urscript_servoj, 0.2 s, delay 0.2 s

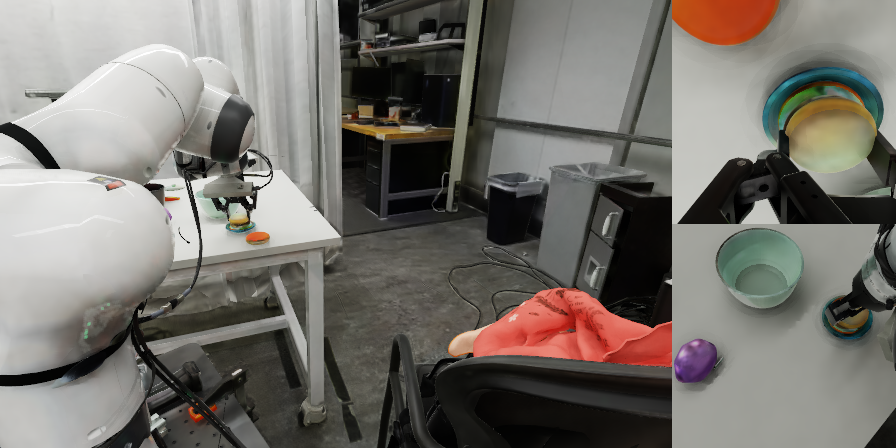R joints 41 64 23 -61 -30 139 14, 698 -481 44, 25 -18 -95, 57 82 -1, 58. Camera -383 -33 465, 73 -57 -37, -62 -79 0
servoj([0.7224, 1.1247, 0.4058, -1.0669, -0.5309, 2.4250, 0.2470])
rq_move(86)

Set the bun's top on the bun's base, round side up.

servoj([0.6394, 0.9574, 0.4235, -1.2988, -0.5303, 2.4780, 0.2910])
rq_move(117)
